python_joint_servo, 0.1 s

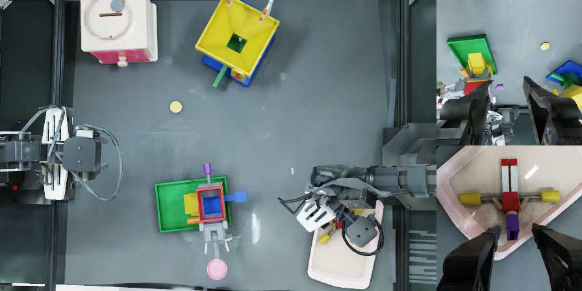R joints 5 6 41 28 64 -143, -111 -246 38, -40 -35 -85, -66 75 1, 35. L joints 4 -43 44 -1 61 4, 19 235 222, 1 -49 -87, 100 1 1, 36. Camera 6 -4 876, 5 3 -100, 1 -100 -3
right.servo_j([0.088, 0.107, 0.721, 0.497, 1.120, -2.497])
right.gripper.move(0.035)
left.servo_j([0.078, -0.756, 0.762, -0.010, 1.056, 0.062])
left.gripper.move(0.036)

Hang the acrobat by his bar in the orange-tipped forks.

right.servo_j([0.092, 0.122, 0.729, 0.501, 1.122, -2.495])
right.gripper.move(0.000)
left.gripper.move(0.037)
